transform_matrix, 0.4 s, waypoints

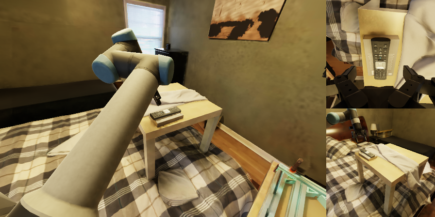R 425 -564 523, -5 -42 -91, 99 -12 0, 85. Camera -2 -247 793, 64 -57 -51, -64 -77 5
matrix: 0.113 0.992 -0.049 0.425 0.900 -0.123 -0.417 -0.564 -0.420 0.003 -0.908 0.523; gripper: 0.085

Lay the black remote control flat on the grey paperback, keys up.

done
